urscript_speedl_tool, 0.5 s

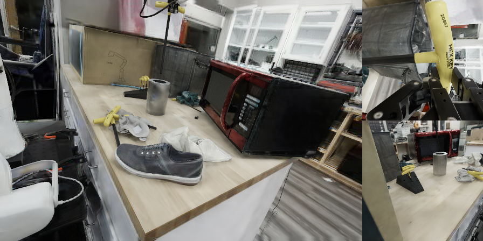R -49 -156 876, 6 31 95, 11 -95 30, 23. Camera 313, 7 38 92, 98 -19 0

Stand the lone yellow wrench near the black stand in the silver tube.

speedl(in_tool([-0.013, -0.120, 0.032, 0.00, 0.00, 0.00]), a=5)
rq_move(254)
